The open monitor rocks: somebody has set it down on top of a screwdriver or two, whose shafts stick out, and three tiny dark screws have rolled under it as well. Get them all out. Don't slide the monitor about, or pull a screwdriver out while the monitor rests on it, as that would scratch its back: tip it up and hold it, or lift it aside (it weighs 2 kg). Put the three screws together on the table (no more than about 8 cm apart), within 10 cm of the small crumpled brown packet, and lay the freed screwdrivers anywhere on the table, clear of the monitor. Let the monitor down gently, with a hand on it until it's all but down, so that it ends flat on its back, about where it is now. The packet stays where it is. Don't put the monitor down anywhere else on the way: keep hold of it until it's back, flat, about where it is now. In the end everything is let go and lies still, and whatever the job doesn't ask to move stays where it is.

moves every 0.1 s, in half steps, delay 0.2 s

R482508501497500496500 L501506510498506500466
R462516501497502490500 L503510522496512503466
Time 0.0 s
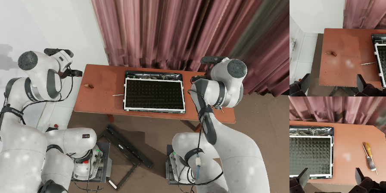C562 R583699379501589545600499499089e568646230 L405694384501588547600501495089e421646234

R436528501494504485500 L505518538494522503470
R417536502491506481500 L507522551494530503480
R400546504489508479500 L510526567492536503490
R388552506489508477500 L511528577490542503500
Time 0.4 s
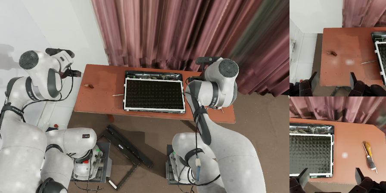C562 R578701379506590543600494499089e567646231 L405696385502589545599503489061e420644237

R374558508486510474500 L513532589486546504500
R364562509486510472500 L510536596487550506500
R356562510484510472500 L508538602485552508500
R350560513482510474500 L507540604485552508500
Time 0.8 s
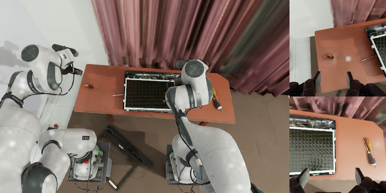C562 R565708379518591538598482497089e565643234 L406700392508590542596504473055e414636245

R346560514480510475500 L507540606485552508500
R346562512478512473500 L507540608487552508500
R350560513478514471500 L509540608487552508500
R353560519478514471500 L511540607487552506500
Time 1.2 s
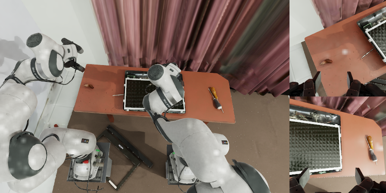C562 R541719378536588533593464496089e557633247 L408707405515594531584505446055e406625266

R353558521478514471500 L511538604487550506500
R359558520478514473500 L510536598485550506500
R388540520482512484500 L508524570488536504500
R401532516483512492500 L507520564488532504500
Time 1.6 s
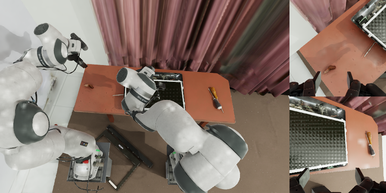C562 R524727378550582526586449495089e548626265 L409713417517596524570505429055e405620285

R414524520485514496500e580520808 L506508542492522501500
R393536517484514488500e552572834 L508508543492524499500
R366558513480516485500 L508510541492526499500
R347586504473516478500e415670793 L508512545492528499500
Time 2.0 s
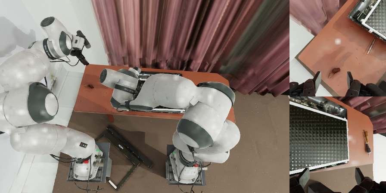C562 R509731380562576521578438496089e549622302 L409718426517597516557504418055e408619301

R344616494467518470500 L508512541492524501500
R347634491467518464500 L510512539492520501500
R364638497470520462500 L508506527494514501500
R377624503477520463500 L507500517496508499500
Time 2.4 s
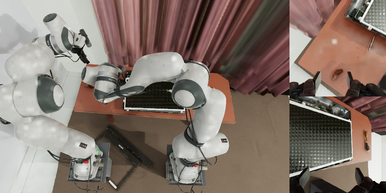C562 R492732382567572517573432496089e546633333 L410720431518598512548502412055e411620308

R398604510486518474500 L505494509495506497500
R415584516492516485500 L505492505495504497500
R440564519495514495500 L507492503
R460550518495510497500 L507492503
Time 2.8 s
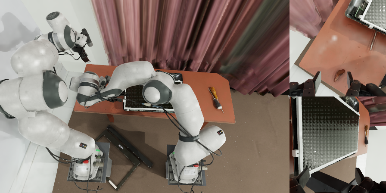C562 R475754379580560506560420503089e520664347 L410722434517598510544501410055e412620313

R476536516497506496500e461556481 L506494501
R486526514e469540482 L506494501
R489510510 L506494501
R490500503 L506494501
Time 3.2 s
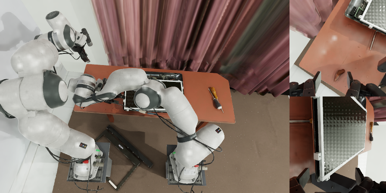C562 R467766380581559501559419500089e511679346 L410721434517598509544501410055e412621313

R492492501 L506494501
R494490503 L507496503
R496490503 L505498503
R498492502
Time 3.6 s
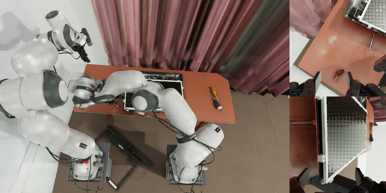C562 R467768381581558501558419500089e509681345 L410721434518598509543500410055e412621313

R498492500
R498492500
R498492500
R498492500
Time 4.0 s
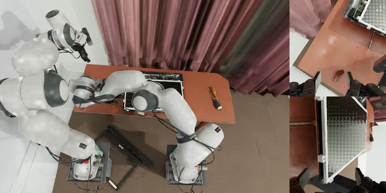C562 R466768381581558501558419500089e509681345 L411721434518598508542499409055e413621314

R498492500
R498492500
R500492498
R499494496
R501498496
hold
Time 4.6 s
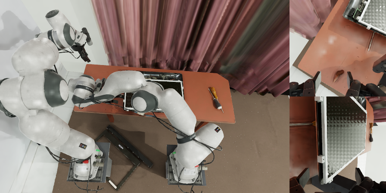C562 R466767381581558501558419501089e508681344 L411721434519598508542499409055e413621314

hold
hold
hold
hold
hold
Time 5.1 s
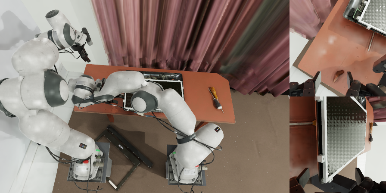C562 R466767381582558501558418501089e508682344 L411721434519598508542499409055e413621314

hold
hold
R502516498500500500478
R503534495500500502478
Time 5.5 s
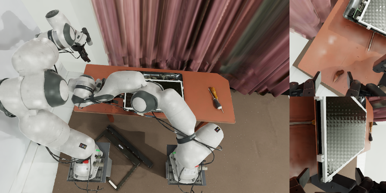C562 R466767381582558500558418501089e508682344 L411721434519598508542499409055e413621314

R505550493500500502481
R505562493502500502491
R501552496
R508546497505500503500
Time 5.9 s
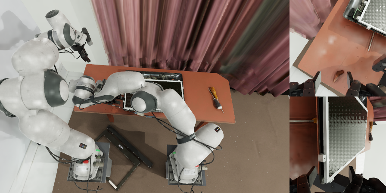C562 R467770380582557499557418502066e508683344 L411721434519598508542499409055e413621314

R512540498507500505500
R510530501507500505500
R516524500507500507500
R520518501507500507500
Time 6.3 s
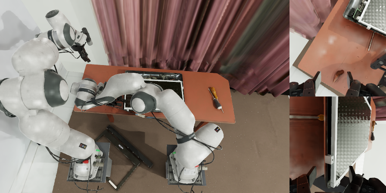C562 R469776379583556499556417503066e508686345 L411721434519598508542499409055e413621314

R524514501507500507500
R520508501507500505500
R520502499507500505500
R518500497507500507500
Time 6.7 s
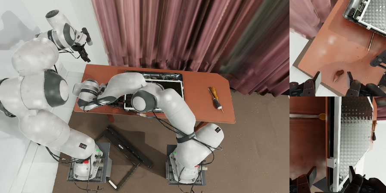C562 R471779379583556498556417503066e509686346 L411721434519598508542499409055e413621314

R520500497507498507500
R518498497507498507500
R514498496507498507500
R507498495507500507500
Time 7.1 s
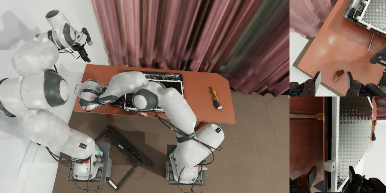C562 R473779380583555498555417503066e510685348 L411721434519598508542499409055e413621314

R503498493507500507460
R501498494507500507460
R499498494505500507460
R499496494505500507460
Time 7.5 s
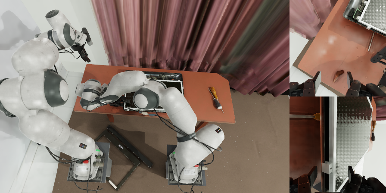C562 R474779380583555498555417503059e511683348 L411721434519598508542499409055e413621314

R503496493505498505460
R505496493505498505460
R505496495505498505460
R503496495505498505460
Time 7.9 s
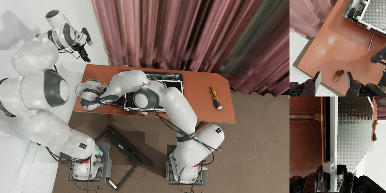C562 R474779380583556499556417502042e512683348 L411721434519598508542499409055e413621314

R503496495
R503496495
R503496495
R503496495
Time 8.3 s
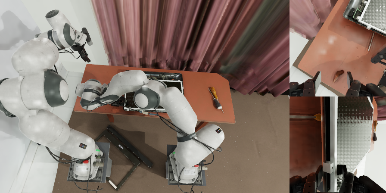C562 R474779380582557499557418501042e512682349 L411721434519598508542499409055e413621314

R505496495
R505496495
R505496495
R505498495
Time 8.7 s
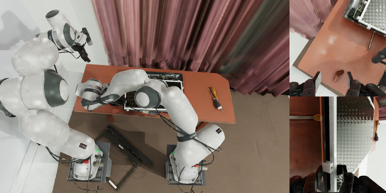C562 R474779380581559500559419500042e513681349 L411721434519598508542499409055e413621314

R503498495
R504498497
hold
hold
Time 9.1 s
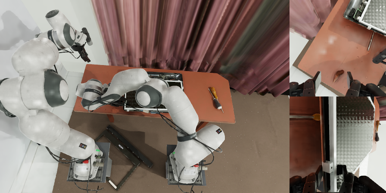C562 R474779379581559500559419501043e514679349 L411721434519598508542499409055e413621314

hold
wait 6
R504486499500500500490
R504474501501500504490
R508460501499500508490
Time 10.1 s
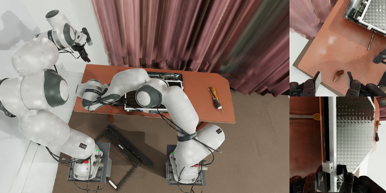C562 R474779379581559500559419501043e514679350 L411721434519598508542499409055e413621314

R510446501500500512490
R514434502500500516490
R516424502499500520490
R522414501499500524490
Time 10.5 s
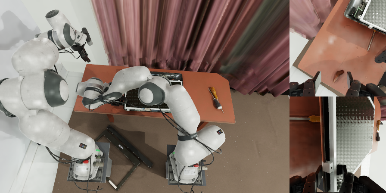C562 R475776379579562500562421500042e518675351 L411721434519598508542499409055e413621314

R526406500500500526490
R532400499500500526490e588368467
R536396497500498528490e590364453
R530420498499498520490
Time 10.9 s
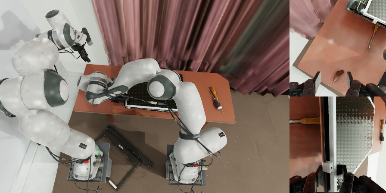C562 R477766380571570500570429500042e528663352 L411721434519598508542499409055e413621314

R534418499499498522490
R536414499499498524490
R532426499499498520490
R539418503499500524490
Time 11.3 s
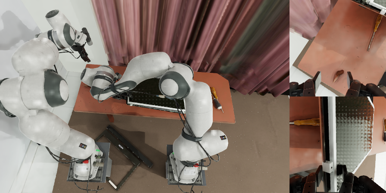C562 R481755379563578500578437500042e539648347 L411721434519598508542499409055e413621314

R543414502500500526490
R539420505499500524490
R543416506499500524490 L515512494500502500500
R547412505500500526490e533408336 L531522488500504502500
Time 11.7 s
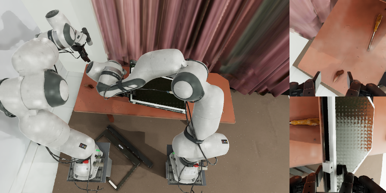C562 R486745379554584500584446500042e548637339 L411721434519598508542499409055e413621314

R544416508501500524490e513420324 L536528485
R548412513504498526490 L552538480503508504500
R551408517508496525490 L561546477503508504500
R553408519508496527490 L567550474503508506500
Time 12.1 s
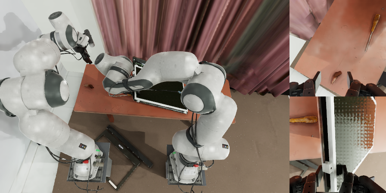C562 R491737377546589497589454501042e555627326 L413723432519598506541498409055e413621314

R554406523510496527490 L571552472503508506500
R556406526512496527490 L572552469503508506500
R559408528512496527490 L572554469503508508500
R542426528511496521490 L550538479505504505500
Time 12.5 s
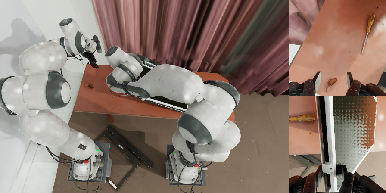C562 R499727376534594495594465501042e551621298 L424731428518598504535497406055e415621314

R544430528511496521490 L548538479505504507500
R546432528511496521490 L550542479505504507500
R552428527510494525490 L561550475503506508500
R542440526509494521490 L546538481503504508500
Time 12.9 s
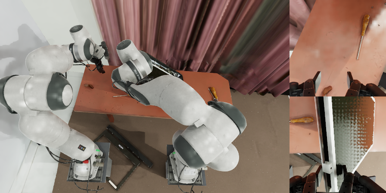C562 R506719376526596496596474499042e549622281 L434738424517598503530498405055e416621314

R544440526509494521490 L548542483503504508500
R546442526507494521490 L550546483503506508500
R552438525505494523490 L560556479503506508500
R540448525505494520490 L549546487503504508500
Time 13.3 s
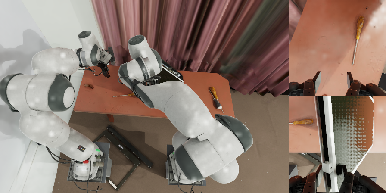C562 R512713376519598497598481499042e550623272 L442744420516599502526498403055e418621315

R542450524505494520490 L553548486503504508500
R542452524505494520490 L555550486503506508500
R548450523505494521490 L564556481503506508500
R538456525505494518490 L549544487503504506500
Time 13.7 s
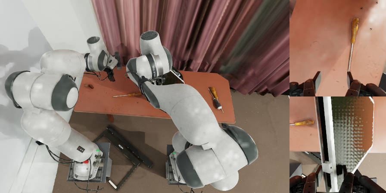C562 R518708377511599497599489498042e552624267 L450751416514599501522498402055e421622317

R538458525505494518490 L553548486503504506500
R538458525505494518490 L557550486503504506500
R544456524505494520490 L566558482503506506500
R534462525506494515490 L553546488503504506500
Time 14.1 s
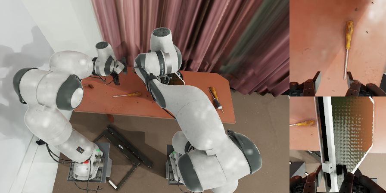C562 R524705376505600497600495498042e553625263 L458757413512599500517498402055e425623320

R534464525506494515490 L557552490503504504500
R532466526506494515490 L559556492503504504500
R534464525504494516490 L568562492503504504500
R528468526504494514490 L556550496
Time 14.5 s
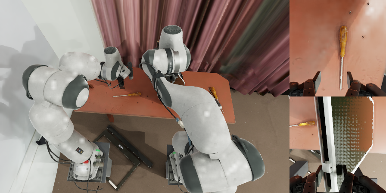C562 R529701376499600498600500498042e554626261 L467764409510600499513498401055e429624323

R526470525504494514490 L555550502
R522472525504494512490 L552548509
R522474525504494512490 L552546511
R520474525506494511490 L550544509
